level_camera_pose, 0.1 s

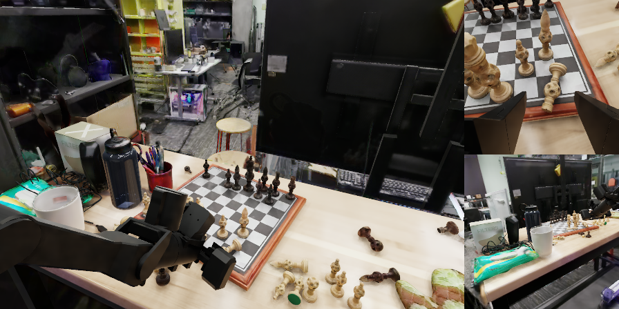R -31 453 423, 49 59 64, 77 5 -63, 49. Camera 537, 2 47 88, 100 -3 0
R492613356549559564577505437049

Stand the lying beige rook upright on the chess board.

R494617357550559564576505435050
